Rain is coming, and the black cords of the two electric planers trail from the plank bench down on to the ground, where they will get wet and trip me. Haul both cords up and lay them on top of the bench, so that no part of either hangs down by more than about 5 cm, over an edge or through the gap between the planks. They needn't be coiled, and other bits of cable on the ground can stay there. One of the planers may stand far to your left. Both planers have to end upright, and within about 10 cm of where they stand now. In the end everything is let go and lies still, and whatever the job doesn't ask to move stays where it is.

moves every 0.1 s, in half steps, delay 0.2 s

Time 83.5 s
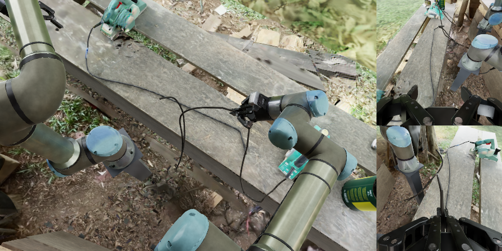C574 R544729334445580523538499593008 L381719393556579475460500409088

R516350554490534489492
R510360544492532493492
R503374534495530494492
R499388527497526495492
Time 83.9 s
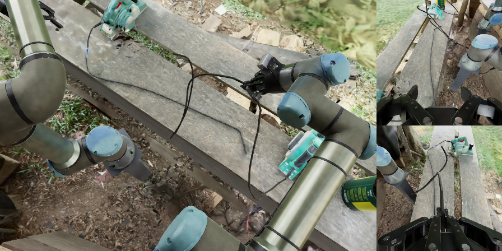C574 R547704343455585529555501584008 L381719393556579475460500409088

R495406518498522496492
R496424511498518496492
R497446508499514498492
R498468505499508498492
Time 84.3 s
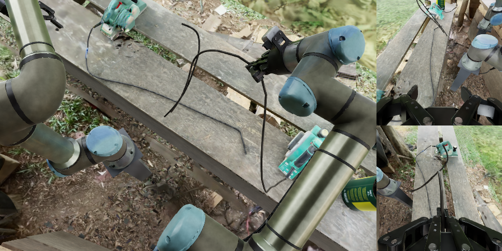C574 R546685347462586534567500575008 L381719393556579475460500409088

R499488503
hold
hold
hold
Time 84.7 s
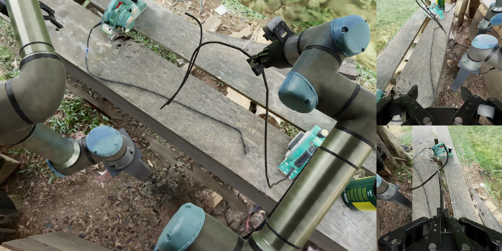C574 R546681348464586535569500572008 L381719393556579475460500409088

hold
R505510506
R518534529499502498492
R538572562500504496492
R554612592498508492492
R566648613498510490492
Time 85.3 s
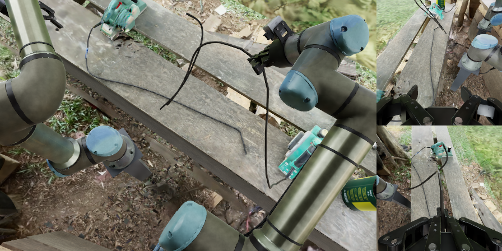C574 R549687353465587535570499571008 L381719393556579475460500409088

R570678626498512490492
R569706633499512489492
R563726630499512489492
R552738621499514487492
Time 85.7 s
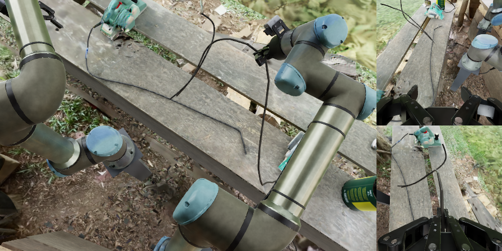C574 R562717375474589537575495566008 L381719393556579475460500409088

R542742608499514489492
R530738592501514488492
R521724574502514490492
R510700555502514490492
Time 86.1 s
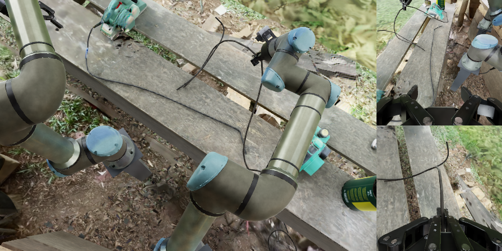C574 R570761396484591539579489560008 L381719393556579475460500409088

R503670539503510492492
R498630525502508495492
R500580513
R500536504
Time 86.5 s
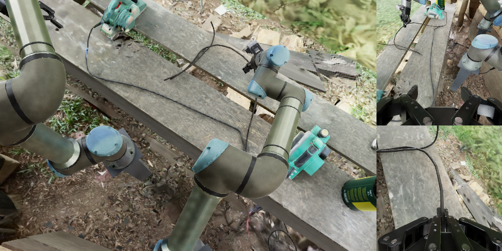C574 R572793405492591541583483554008 L381719393556579475460500409088

R501508502
hold
hold
hold
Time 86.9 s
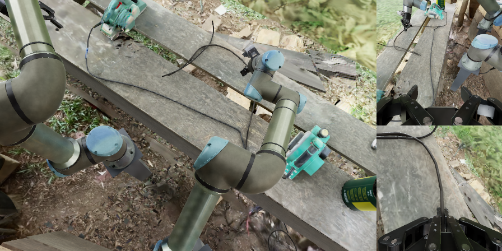C574 R572798405492591541583483553008 L381719393556579475460500409088

hold
R500498500500500500540
R500496500500500500540
R500486500500500500540
R500476500500500500540
R500476500502500499540
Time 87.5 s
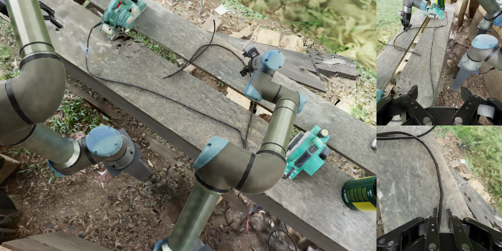C574 R572798405492591541583484553033 L381719393556579475460500409088

R500484500502500499540
R500494500500500500527
R500496500500500500514
R500496500
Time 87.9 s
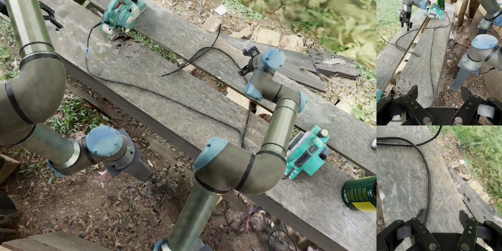C574 R572795405492591541583483553086 L381719393556579475460500409088

hold
hold
hold
R483466492499498503500
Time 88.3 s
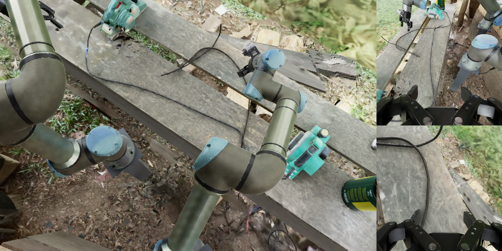C574 R572795405492591541583483553087 L381719393556579475460500409088

R443388472499492512500
R390298439497486521500
R352246406497482526500
R400332432497488517500
R411360431499490516500
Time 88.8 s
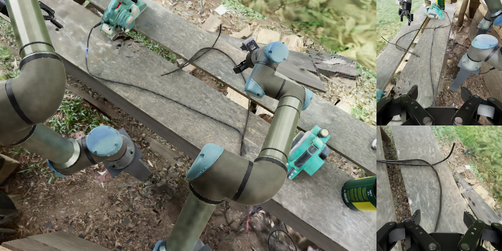C574 R552760394478590538580494560087 L381719393556579475460500409088

R435406446499492512500
R448420454500494509500
R486482489
hold
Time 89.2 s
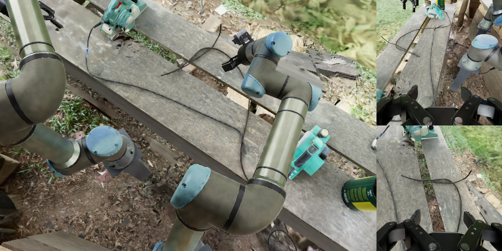C574 R542743385471588537577500563087 L381719393556579475460500409088

hold
hold
hold
hold
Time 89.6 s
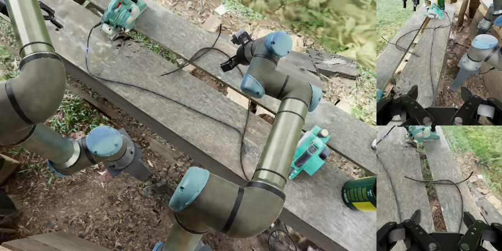C574 R541743385470588537577500563087 L381719393556579475460500409088

hold
hold
hold
hold
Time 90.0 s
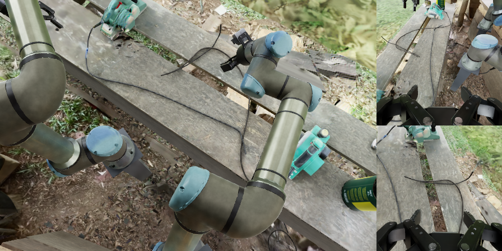C574 R541744385470588537578500563087 L381719393556579475460500409088

hold
hold
hold
hold
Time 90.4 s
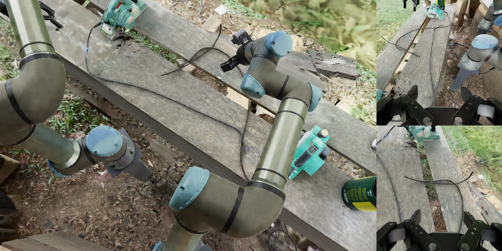C574 R541744385470588537578500563087 L381719393556579475460500409088

done
